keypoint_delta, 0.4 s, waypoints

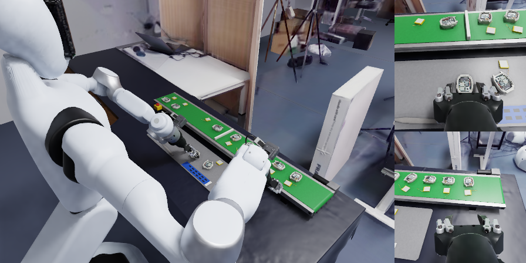R 273 728 685, 43 79 44, 71 0 -70, 65. L -11 838 995, 45 82 36, 62 0 -79, 59. Camera 854, 0 58 82, 100 -1 0

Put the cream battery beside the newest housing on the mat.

R500500500497500503503500496 L501474503497500505502501497
